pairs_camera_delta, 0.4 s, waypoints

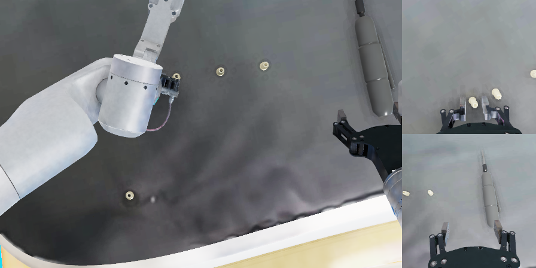R 234 -24 898, -11 -61 79, 99 -14 3, 71. L -78 -89 1015, 2 -18 98, 96 27 3, 26. Camera 1776, 0 -31 -95

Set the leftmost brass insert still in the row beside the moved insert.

L: position x=+0 y=+0 z=+4 rotation rx=+0.1 ry=-0.1 rz=+0.0 grip=-26
